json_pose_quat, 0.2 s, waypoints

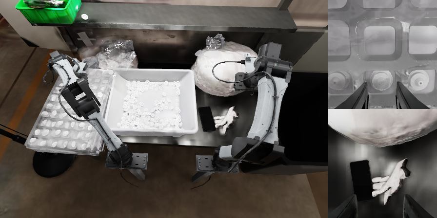R 275 -280 306, 44 0 -90, -1 -100 -1, 46. L 396 508 115, 30 -4 -95, -7 -100 2, 29. Camera -178 38 901, 48 1 -88, 4 -100 0
{"right": {"position": [0.275, -0.280, 0.306], "rotation": [0.002, -0.974, 0.004, -0.227], "gripper": 0.046}, "left": {"position": [0.396, 0.508, 0.115], "rotation": [0.015, 0.988, -0.032, 0.153], "gripper": 0.029}}

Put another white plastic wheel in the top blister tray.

{"right": {"position": [0.276, -0.280, 0.306], "rotation": [0.004, -0.974, 0.001, -0.229]}, "left": {"position": [0.396, 0.508, 0.121], "rotation": [0.010, 0.988, -0.028, 0.152], "gripper": 0.025}}
